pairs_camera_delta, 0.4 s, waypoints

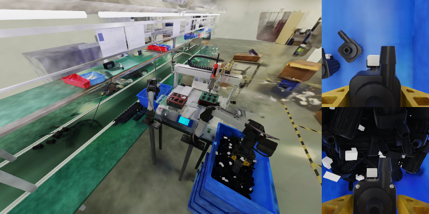R 481 329 674, -1 89 46, 75 30 -58, 39. L -59 -215 1569, 17 44 88, 88 33 -34, 39. Camera 1052, 0 -77 -64

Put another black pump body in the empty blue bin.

R: position x=-9 y=+73 z=+44 rotation rx=+5.8 ry=-3.9 rz=+3.6 grip=-11 | L: position x=+11 y=+61 z=+44 rotation rx=-3.2 ry=+0.8 rz=-0.7 grip=-13
